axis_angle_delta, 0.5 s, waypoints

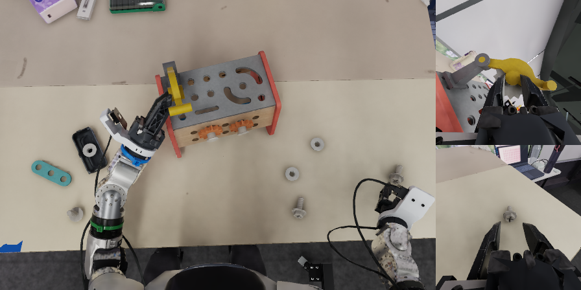R 204 -423 47, 72 -44 -53, -52 -85 0, 38. L 354 74 248, 72 -54 44, -60 -15 79, 26. Camera 103 -6 847, 26 -1 -97, -2 -100 1

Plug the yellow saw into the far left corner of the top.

right position: 0.0 0.0 0.0; rotation: 0.75 -0.64 0.14 0.1; gripper: 3.9
left position: 0.0 0.0 -0.4; rotation: -0.68 -0.72 -0.14 0.4; gripper: 0.0
